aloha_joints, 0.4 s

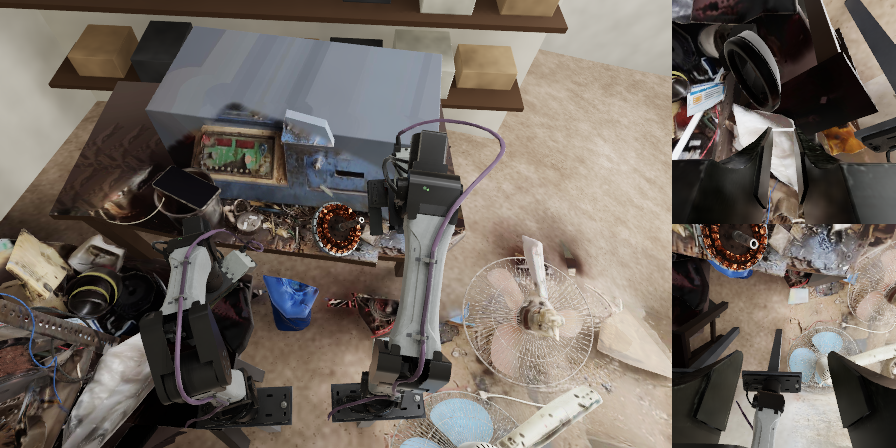R joints -11 86 111 -87 -6 -11, 278 -193 315, 47 2 -88, 2 -100 -1, 87. L joints 14 87 57 -60 -4 62, 218 249 78, 0 7 -100, -74 -67 -4, 21. Camera -112 -42 984, 51 -3 -86, -5 -100 1
[0.247, 1.518, 1.002, -1.040, -0.067, 1.087, 0.24, -0.194, 1.503, 1.939, -1.525, -0.109, -0.189, 1.00]

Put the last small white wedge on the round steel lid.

[0.105, 1.640, 1.182, -0.931, -0.045, 1.333, 0.16, -0.194, 1.503, 1.939, -1.525, -0.109, -0.189, 1.00]
